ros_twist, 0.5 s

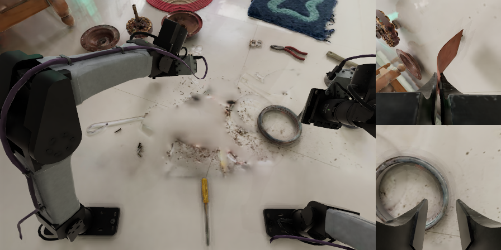R 300 -373 70, 57 -12 -81, -20 -98 0, 41. L 505 134 85, 68 12 -72, -72 -6 -69, 3. Camera 54 8 551, 41 1 -91, 1 -100 0

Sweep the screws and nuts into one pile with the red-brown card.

right_twist: {linear: {x: 0.000, y: 0.000, z: 0.000}, angular: {x: 0.00, y: 0.00, z: 0.00}}
right_gripper: {position: 0.040}
left_twist: {linear: {x: 0.000, y: -0.001, z: -0.001}, angular: {x: 0.00, y: 0.01, z: -0.01}}
left_gripper: {position: 0.000}
